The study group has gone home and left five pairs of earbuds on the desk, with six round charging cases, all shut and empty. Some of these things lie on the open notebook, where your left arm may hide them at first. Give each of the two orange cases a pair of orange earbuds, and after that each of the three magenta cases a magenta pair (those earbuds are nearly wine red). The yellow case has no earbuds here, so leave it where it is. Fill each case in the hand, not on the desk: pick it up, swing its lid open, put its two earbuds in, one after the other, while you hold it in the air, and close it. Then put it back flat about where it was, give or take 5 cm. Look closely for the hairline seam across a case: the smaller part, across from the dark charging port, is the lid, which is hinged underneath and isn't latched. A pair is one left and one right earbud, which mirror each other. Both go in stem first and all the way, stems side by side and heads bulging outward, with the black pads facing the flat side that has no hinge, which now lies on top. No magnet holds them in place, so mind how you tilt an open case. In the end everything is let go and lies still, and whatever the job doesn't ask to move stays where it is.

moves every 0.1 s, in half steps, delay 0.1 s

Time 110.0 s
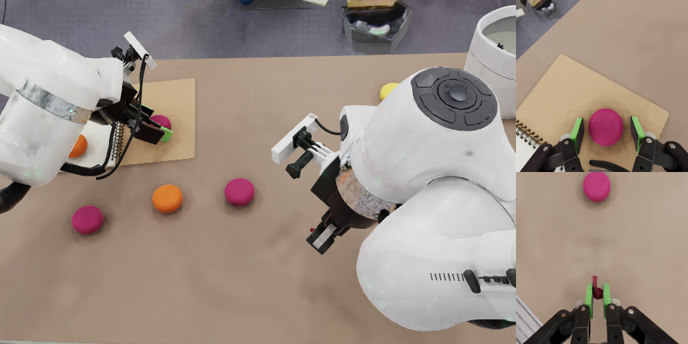C552 R512653345477596518563501578016e596540256 L441670414546582534560499420063e414550297

R515432495482486475490 L502504504501498499460
R517430497484486476490 L502502504501498499460
R521430498485486475490 L500502503500500500460
R524430495485484475490 L499502501500500500460
R524428498486484476490 L500496503500500500460
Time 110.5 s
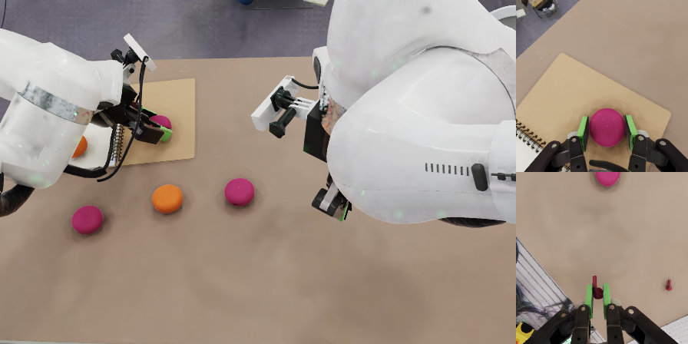C552 R517634343497600501552501586016e597540255 L441670414546582534561499421049e414550297

R524430498488486478490 L500490503500500500460
R527428498489486476490 L501474501504504496460
R525426499489484476490 L504462498505506491490
R527422501492482479490 L518432487512512481490
R530422503494484480490 L532408478519518474490
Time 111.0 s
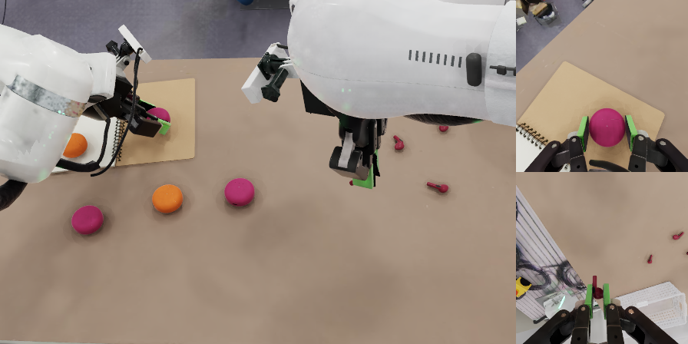C552 R523615341516598492538501592016e594541259 L443662414552578535557499418049e411547293

R531422507494484480490 L555396461521522465490
R529422510494484480490 L566406453520522464490
R525426526494484483490 L580422446517522464490
R524426533497484486490 L584426445517520464490
R513446545498486487490 L590434439516520463490
